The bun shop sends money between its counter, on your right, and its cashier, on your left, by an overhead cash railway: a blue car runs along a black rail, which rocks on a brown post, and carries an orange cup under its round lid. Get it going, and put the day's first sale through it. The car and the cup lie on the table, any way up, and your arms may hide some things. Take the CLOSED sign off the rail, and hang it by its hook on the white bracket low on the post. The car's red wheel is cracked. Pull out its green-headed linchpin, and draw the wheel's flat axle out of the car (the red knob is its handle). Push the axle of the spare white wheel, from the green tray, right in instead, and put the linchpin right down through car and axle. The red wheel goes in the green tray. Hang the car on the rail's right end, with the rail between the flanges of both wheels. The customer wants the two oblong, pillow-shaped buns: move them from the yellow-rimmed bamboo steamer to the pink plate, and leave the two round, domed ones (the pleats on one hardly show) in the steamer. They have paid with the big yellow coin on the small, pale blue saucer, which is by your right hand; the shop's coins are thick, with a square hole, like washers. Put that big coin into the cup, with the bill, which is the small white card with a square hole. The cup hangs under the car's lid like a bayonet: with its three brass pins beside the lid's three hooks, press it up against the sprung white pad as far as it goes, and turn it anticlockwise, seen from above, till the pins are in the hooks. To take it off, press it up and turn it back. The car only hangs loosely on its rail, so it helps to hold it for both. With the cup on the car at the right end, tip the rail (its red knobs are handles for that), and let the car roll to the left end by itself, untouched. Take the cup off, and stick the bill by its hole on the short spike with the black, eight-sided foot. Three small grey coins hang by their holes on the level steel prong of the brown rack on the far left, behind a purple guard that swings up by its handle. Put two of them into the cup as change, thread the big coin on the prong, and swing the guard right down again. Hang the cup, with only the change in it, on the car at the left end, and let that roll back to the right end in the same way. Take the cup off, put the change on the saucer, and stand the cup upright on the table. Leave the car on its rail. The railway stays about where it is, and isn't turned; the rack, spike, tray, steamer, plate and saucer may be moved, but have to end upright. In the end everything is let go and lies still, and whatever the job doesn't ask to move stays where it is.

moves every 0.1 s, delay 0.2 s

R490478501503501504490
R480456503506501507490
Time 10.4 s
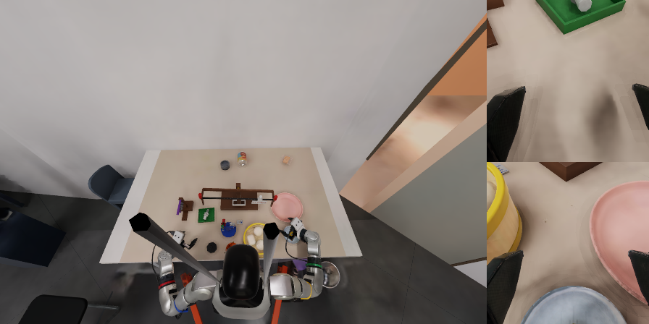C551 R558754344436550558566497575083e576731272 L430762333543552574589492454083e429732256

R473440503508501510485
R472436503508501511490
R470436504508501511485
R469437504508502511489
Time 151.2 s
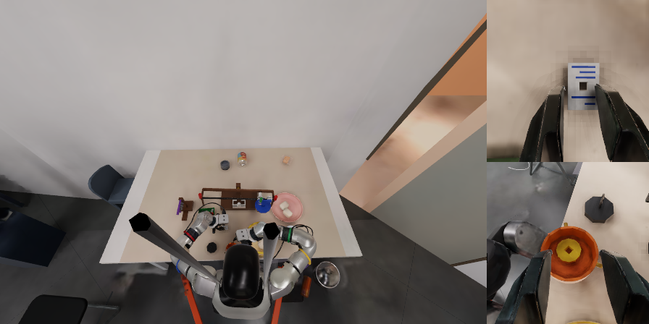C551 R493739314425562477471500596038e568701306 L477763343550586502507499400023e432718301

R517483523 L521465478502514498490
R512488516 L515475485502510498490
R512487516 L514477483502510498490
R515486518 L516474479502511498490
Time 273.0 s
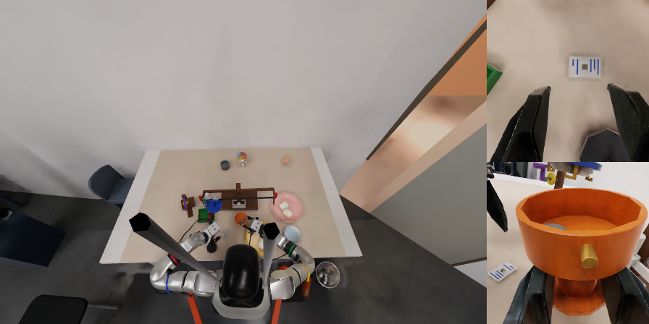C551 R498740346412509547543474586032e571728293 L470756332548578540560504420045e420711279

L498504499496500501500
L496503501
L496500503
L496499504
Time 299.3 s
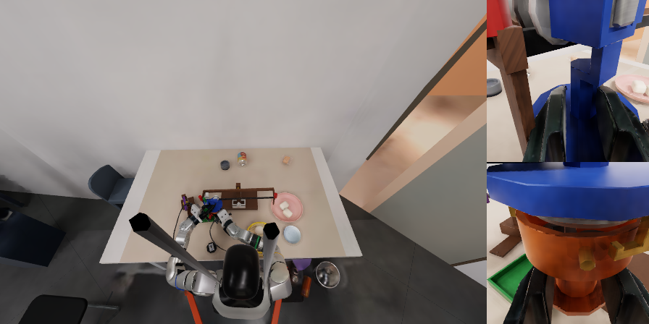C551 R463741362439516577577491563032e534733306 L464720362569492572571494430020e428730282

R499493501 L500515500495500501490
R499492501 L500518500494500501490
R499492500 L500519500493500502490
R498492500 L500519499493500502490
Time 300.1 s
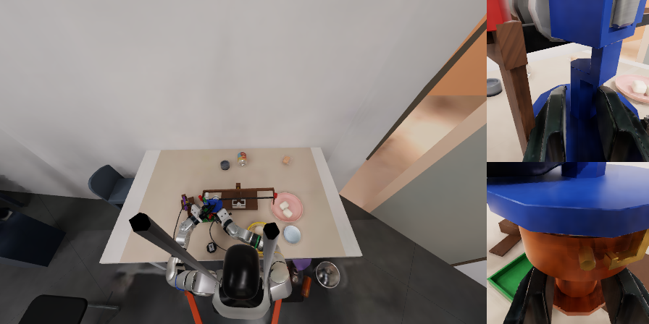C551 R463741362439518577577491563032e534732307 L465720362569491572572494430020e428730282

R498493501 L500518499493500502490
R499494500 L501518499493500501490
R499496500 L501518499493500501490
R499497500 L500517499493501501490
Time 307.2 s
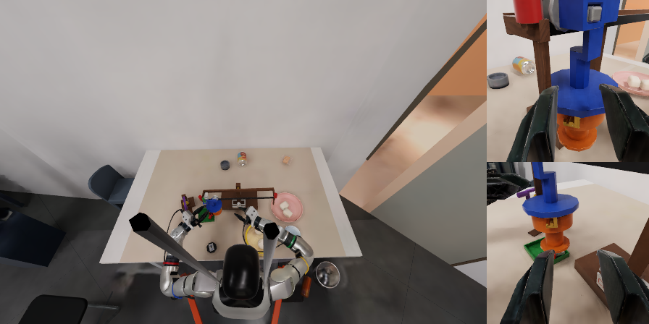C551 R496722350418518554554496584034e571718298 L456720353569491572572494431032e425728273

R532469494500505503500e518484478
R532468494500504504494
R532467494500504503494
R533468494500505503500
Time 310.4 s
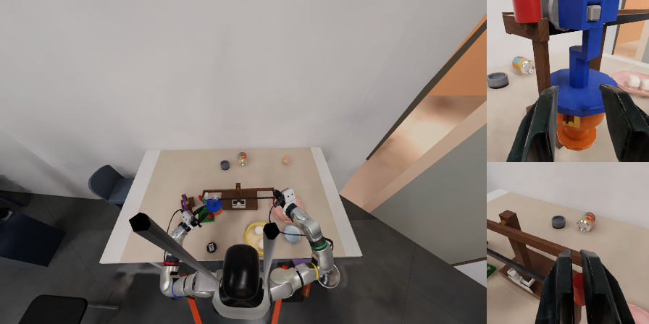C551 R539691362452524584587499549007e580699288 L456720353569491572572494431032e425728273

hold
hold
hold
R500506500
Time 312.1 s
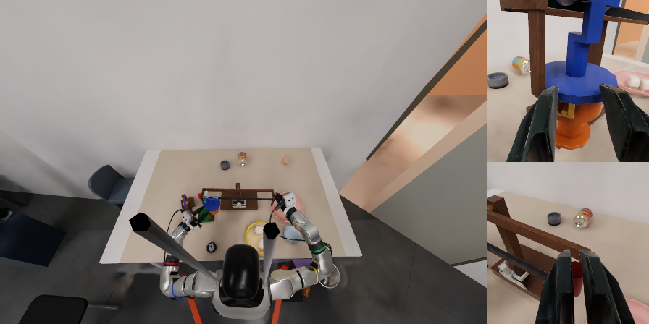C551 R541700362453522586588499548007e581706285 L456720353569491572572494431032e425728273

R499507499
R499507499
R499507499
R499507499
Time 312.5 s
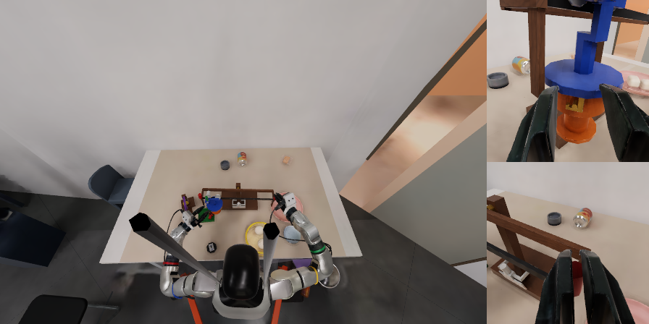C551 R541700362453522586588499548007e581706285 L456720353569491572572494431032e425728273

R499505499
R499504500
R499503500
hold
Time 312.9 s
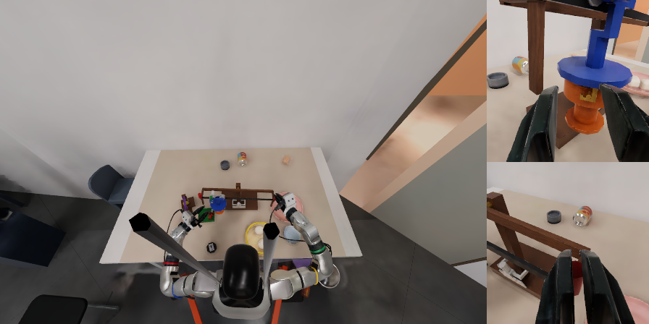C551 R541701362454523586588500548007e581706285 L456720353569491572572494431032e425728273

hold
hold
hold
hold
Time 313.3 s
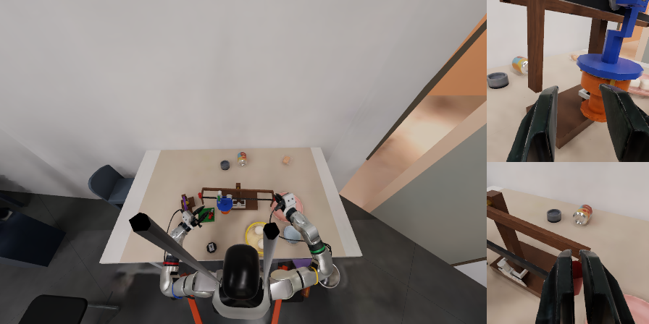C551 R541701362454523585588500548007e581706285 L456720353569491572572494431032e425728273

hold
hold
hold
hold
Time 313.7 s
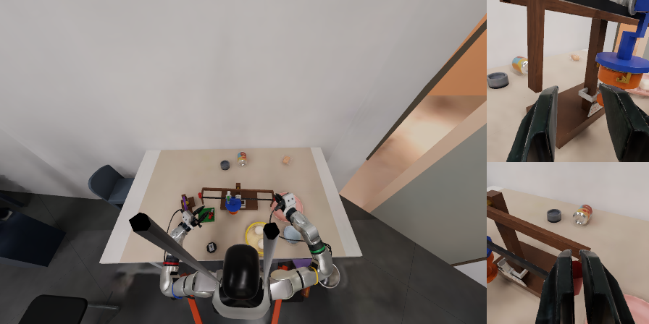C551 R541701362454523585588500548007e581706285 L456720353569491572572494431032e425728273

hold
hold
hold
hold
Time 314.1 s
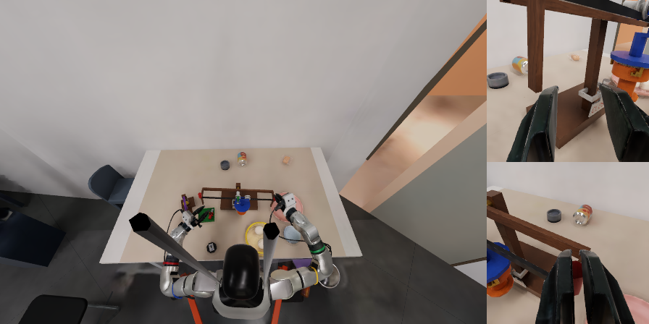C551 R541701362454523585588500548007e581706285 L456720353569491572572494431032e425728273

hold
hold
hold
hold
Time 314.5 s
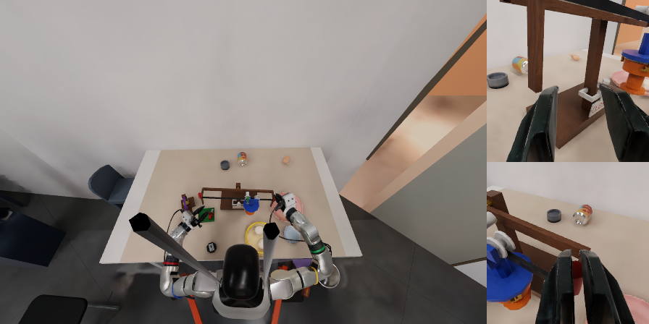C551 R541701362454523585588500548007e581706285 L456720353569491572572494431032e425728273

hold
hold
hold
hold
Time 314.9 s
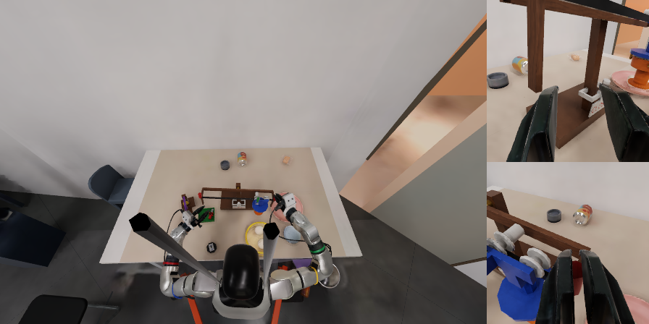C551 R541701362454523585588500548007e581706285 L456720353569491572572494431032e425728273

hold
hold
hold
hold
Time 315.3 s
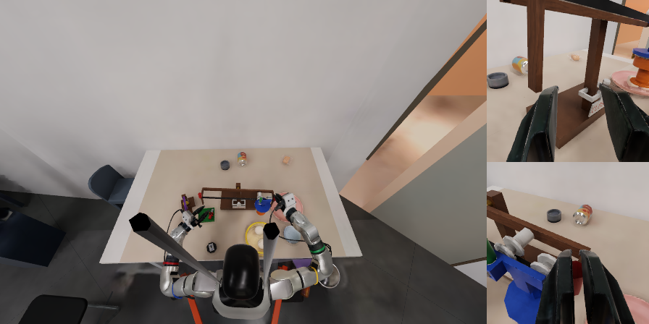C551 R541701362454523585588500548007e582706284 L456720353569491572572494431032e425728273

R506494492501499501500 L515500500500500501500
R513488485502498503500 L530500500500500502500
R518480480503498505500 L542500500
R516482485505496509500 L544500501500501502500
R514481490508494513500 L544499501500501503500
R516479495512494515500 L544500500499501503500
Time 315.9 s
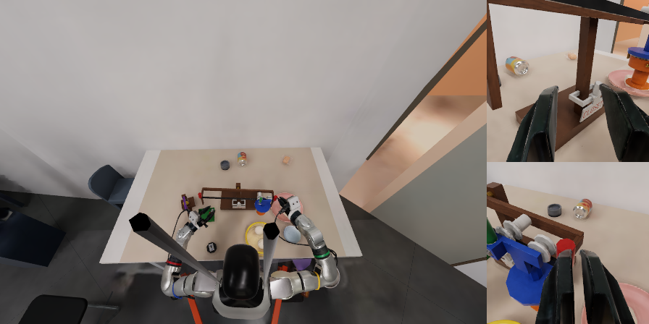C551 R546703356451526583586504550007e583707279 L467720353569493572572496430032e426729274

R513488495511493509509 L544501500499501503500
R507495493509491504509 L545502500499501503500
R502501492508490501506 L543502500499501503500
R497507490507488499507 L544503499499501503500
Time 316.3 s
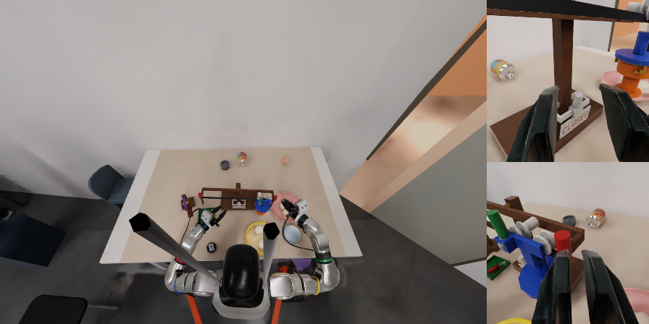C551 R550703354440513579580513559014e583712275 L482719353570495571571499430032e428732280

R493513489506487497507 L544503500499500503500
R490516488505486495500 L544502500499500504500
R489519488504486495507 L544503499499501504500
R488520487504486494506 L545505499499501504500
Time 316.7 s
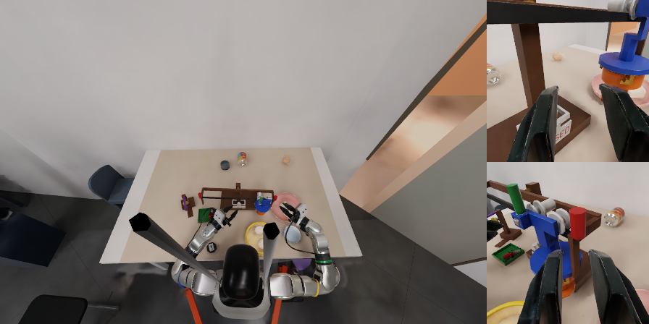C551 R547710350428512569570510571021e583715274 L497719354570498571571501430032e434734288

R488521487504486494500 L545504499499501504500
R488520488505486494507 L544504500499501504500
R489521490505485495507 L543503500499501504500
R488520491505485495500 L543503500499500504500
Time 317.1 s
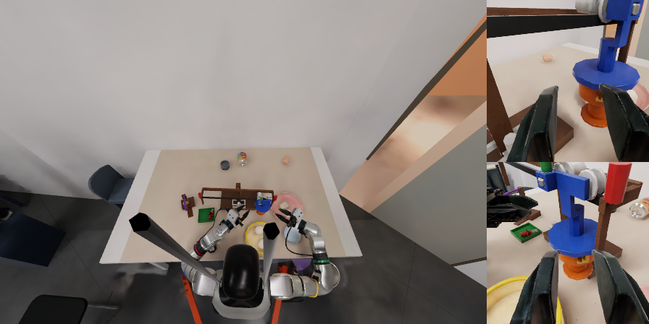C551 R543719345419517556557506582029e582718274 L512719353571500570570503429032e443736297

R487524500505490498507 L529503500500500504500
R487527507505494502507 L514504500500500503500
R489523510506497504500 L504502500
R492517513505500504507 L503498499
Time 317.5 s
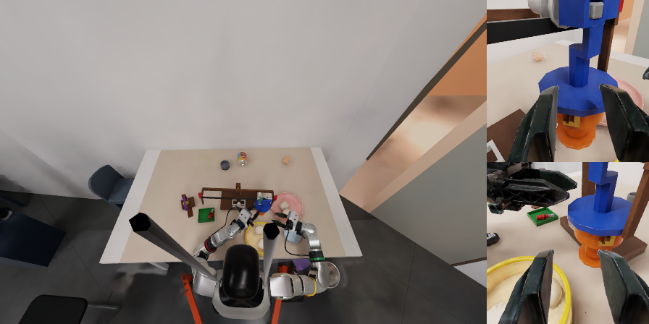C551 R539729344412517545546503589039e579723277 L522720353571504570570504429032e450737303

R495511516506503504507 L503497499
R495507516506503505500 L503497499
R497504514505503504500 L503497499
R497502511505502503500 L502498499
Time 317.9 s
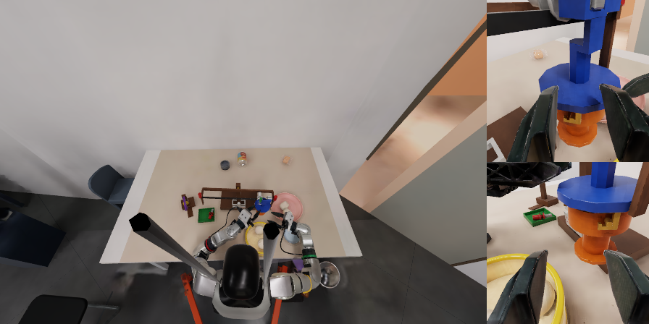C551 R536737349412510547547505588045e575730280 L522720353571504570570505429032e450737303

R498499509505502502500
R498498508505502502500
R497497508505501502500
R497496508505501502500
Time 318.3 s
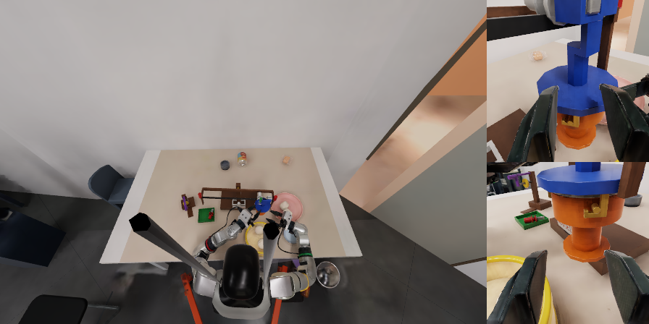C551 R535740352413507549550506587045e572733283 L522720353571504570570505429032e451737303

R498496508505501502500
R498495505505501502500
R498493504505500501500
R499492502505500500500
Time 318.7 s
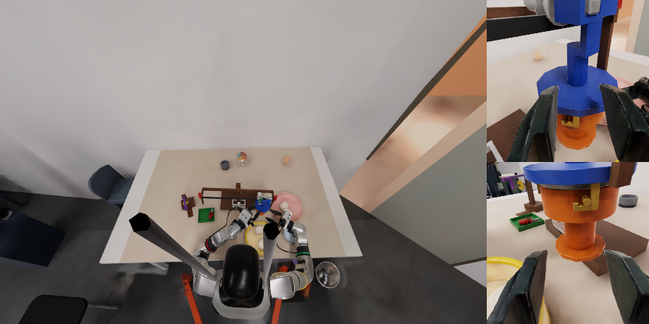C551 R535742354414505551551506586045e570734284 L522720353571504570570505429032e451737303

R499492502504499500500
R498491501505499500500
R498491501504499500500
R499493501504500500500
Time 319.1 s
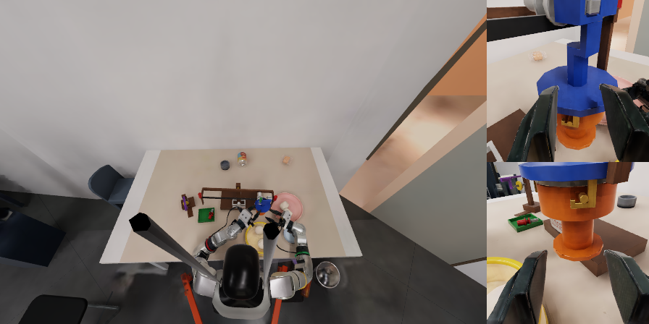C551 R535741354414504551551505586045e570734284 L522720353571504570570505429032e451737303

R499494501
R500496501
R500498500
hold
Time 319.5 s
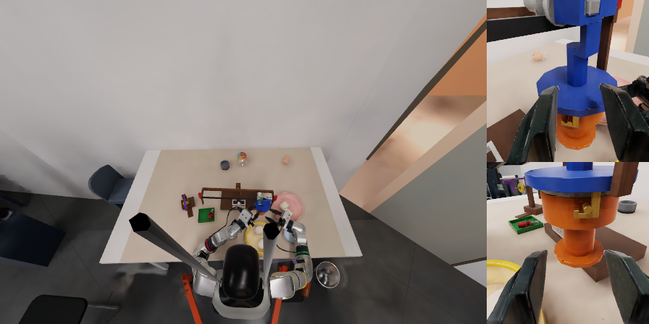C551 R534740354414503550551503586045e570734285 L522720353571503570570505429032e451737303

hold
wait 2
R493500505500498500500 L506500507500499499500
R487500509500497499500 L510500513501498498500
R484503510499496499500 L512501517501497498500
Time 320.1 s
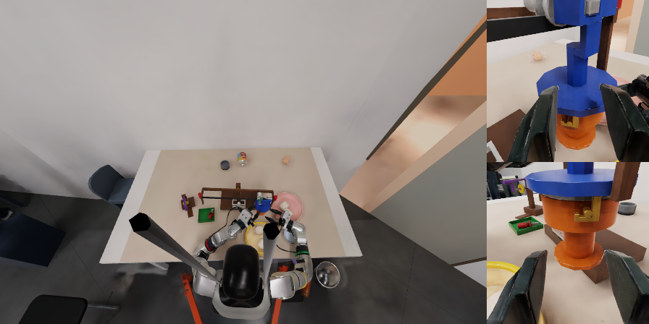C551 R534739355414502550550502586045e569734286 L523720354571503570570505429032e452737303

R486507508499497498500 L509502515500497499500
R491506505499498498500 L505502510
R492505504 L504502508
R492504503499498498500 L504501507
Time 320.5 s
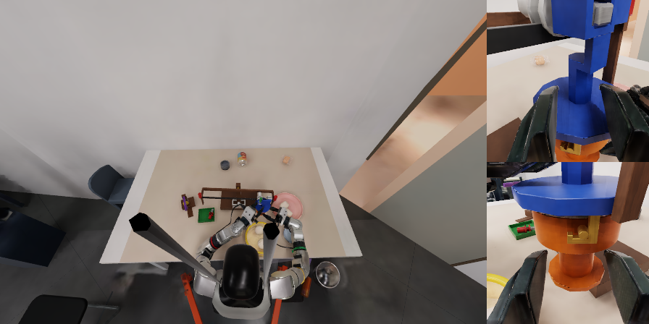C551 R530739358412502548548502588045e567734290 L527720358569501572572504431032e456736305

R491503504 L506500507
R491503504500498498500 L505501507
R491504504499498498500 L505501507
R492504504500498498500 L505501506
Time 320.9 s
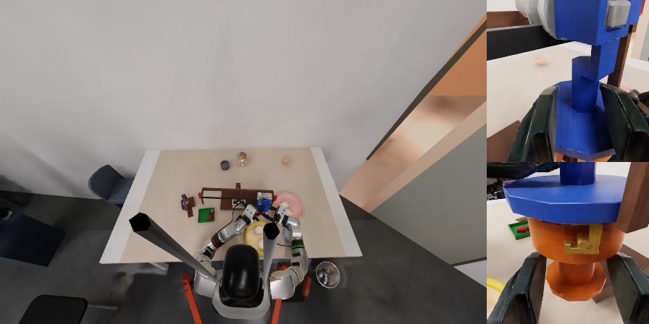C551 R527739360412503546547501589045e566734292 L528720361569502573573504431032e458736306

R495503502500498499460 L503500504501500500467
R496503501500498499460 L501500502501500500467
R497501500500499499468 L501499501500500499480
R497501500500499499469 L500499501500500499480
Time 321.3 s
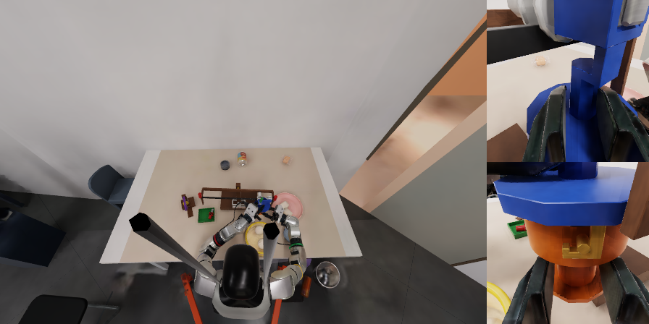C551 R526740361411504546546501589032e565733293 L530720362569502573573505431020e459735307

R496501499500499499469 L500499501500500499480
R496501499500499500469
R496501499
R496501499
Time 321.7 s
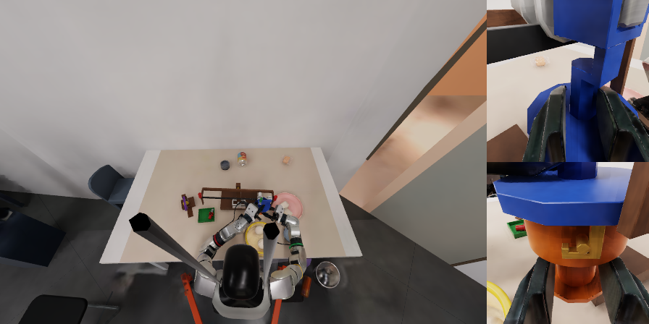C551 R527740361411504546546500589031e565733294 L530720362569501573572505431020e459735307

R496501499
R496501499
R496501499
R496501499
R496501499
R496501499
R497499499 L499504501499499501490
R498498499 L499508501498499502490
R498498500 L498511501497499503490
R499498500 L498512502497499503490
R499497500 L498514502496499503490
R499495500 L498517502496499504490
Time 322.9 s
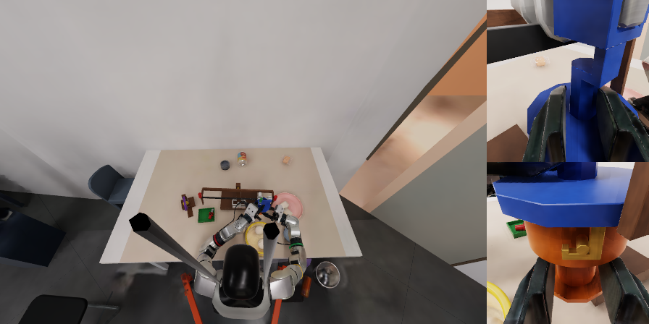C551 R526740361411504546546501589031e565733294 L530720362569501573572505431020e459735307

R499494500 L497520502495499504490
R499493500 L496522502495499505490
R498494500 L497521502494499505490
R498494500 L497520502495499505490
R499494500 L497520502495498505490
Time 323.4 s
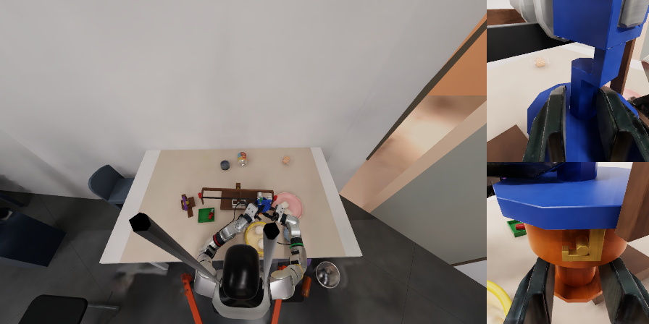C551 R527740361411506546546501589031e565733293 L530720362569501572572504431020e459735307

R499494500 L497519501495499505490
R499494500 L497519501495499505490
R499494500 L497520502495499505490
R499495500 L497520502495498505490
R499496500 L497520502495498505490
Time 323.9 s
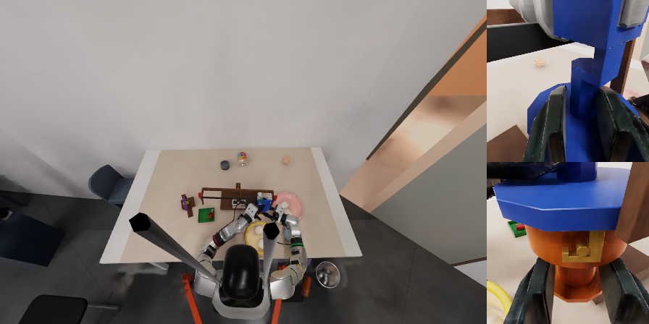C551 R527740361411506546546502589031e565733293 L530720362569501572572504431020e459735307

R499497500 L497519501495499505490
R499497500 L497520502495499505490
R499498500 L497520502495499505490
L497520502495499505490
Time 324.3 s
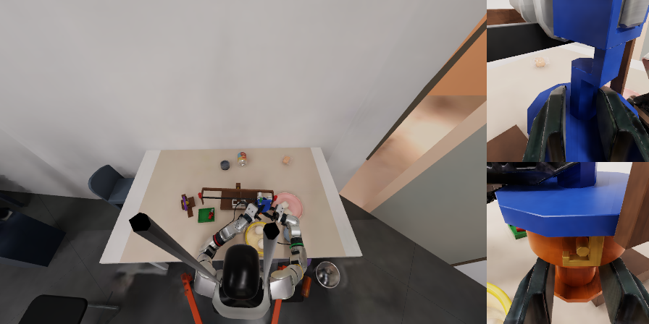C551 R527739361411505546546502589031e566733293 L530720362569501572572505431020e459735307

R500497500 L497519501495499505490
R500497500 L497519501495499505490
R500497500 L497519501495499505490
R500497500 L496520502495498505490
R500497500 L496520502495498505490
R500497500 L496520502495498505490
R500497500 L497520502494499505490
R500498500 L497521502494499505490
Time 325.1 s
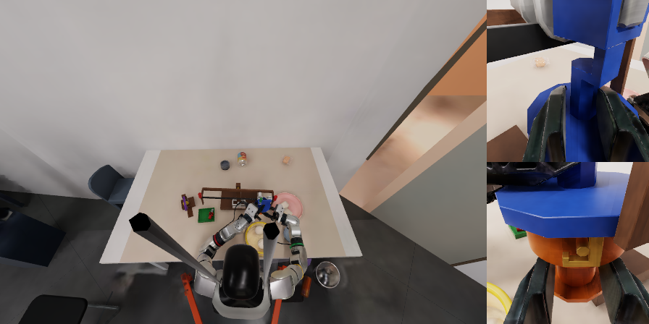C551 R527739361411505546546502589031e566733293 L530720362569501573572505431020e459735307

L497521502494499505490
L497520502495499505490
L497520501495499505490
R500499500500506501490 L497520501495499505490
R500499501499511501490 L497520501495499505490
R500498501499516501490 L496521502494499505490
R500499502499519500490 L496521502494498505490
